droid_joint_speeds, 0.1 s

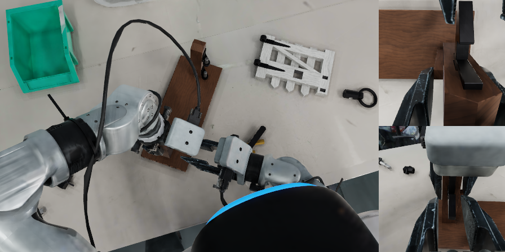R joints 9 -21 24 -46 5 29 27, 205 14 107, 56 80 -20, 82 -57 2, 21. L joints -107 50 -107 -14 -34 23 -54, 245 54 72, -10 -14 -99, -81 59 0, 32. Camera 91 48 675, 27 -8 -96, -30 -95 0

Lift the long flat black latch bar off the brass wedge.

[-0.33, -0.74, -0.03, 0.03, -0.06, -0.22, 0.76, 0.74, 0.00, 0.00, 0.00, 0.00, 0.00, 0.00, 0.00, 1.00]
